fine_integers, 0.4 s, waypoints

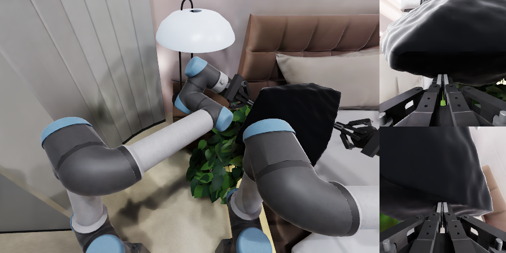R 346 -622 676, 90 29 -32, 41 -37 83, 1. L 472 -300 700, -2 -83 -56, -57 47 -67, 1. Camera -105 -23 1187, 68 -3 -73, -4 -100 0
34647,-62196,67582,17283,14376,15057,121,47172,-29961,69969,7428,-24297,12728,130

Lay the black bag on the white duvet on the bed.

32216,-64100,68033,17278,14187,15021,36,45032,-33194,70071,6703,-24185,12579,23
